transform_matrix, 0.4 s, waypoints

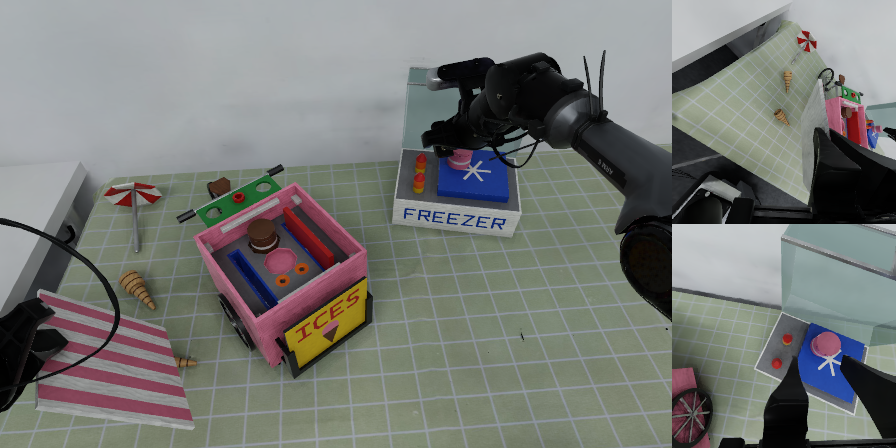R 573 -166 154, 56 12 -82, 22 -98 1, 57. L 206 304 226, 69 -3 -72, 51 -68 53, 5. Camera 17 9 606, 66 3 -75, 0 -100 -5
right matrix: 0.801 0.217 0.557 0.573 0.183 -0.976 0.117 -0.166 0.569 0.009 -0.822 0.154; gripper: 0.057
left matrix: 0.506 0.512 0.694 0.206 0.734 -0.678 -0.035 0.304 0.453 0.527 -0.719 0.226; gripper: 0.005

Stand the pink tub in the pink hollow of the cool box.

right matrix: 0.805 0.199 0.559 0.594 0.164 -0.980 0.113 -0.193 0.571 0.001 -0.821 0.133; gripper: 0.058
left matrix: 0.506 0.512 0.694 0.206 0.734 -0.678 -0.035 0.304 0.453 0.528 -0.719 0.226; gripper: 0.000
